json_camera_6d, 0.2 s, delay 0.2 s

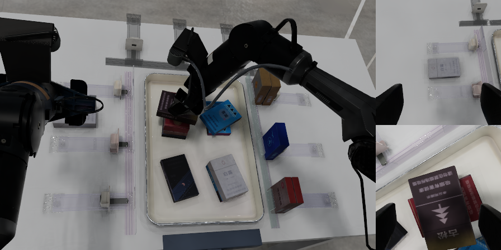R -11 -60 733, -55 38 74, 37 -69 63, 77. L -204 -48 507, -19 -21 96, 98 6 21, 72. Camera 719, 21 -45 -87
{"right": {"position": [-0.011, -0.060, 0.733], "rotation": [-0.750, -0.619, -0.233, 0.372, -0.685, 0.627], "gripper": 0.077}, "left": {"position": [-0.204, -0.048, 0.507], "rotation": [0.099, -0.975, -0.198, 0.976, 0.057, 0.208], "gripper": 0.072}}

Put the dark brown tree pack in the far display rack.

{"right": {"position": [-0.007, -0.065, 0.719], "rotation": [-0.549, -0.835, -0.034, 0.540, -0.385, 0.749], "gripper": 0.077}, "left": {"position": [-0.204, -0.048, 0.507], "rotation": [0.099, -0.975, -0.197, 0.977, 0.057, 0.207], "gripper": 0.071}}
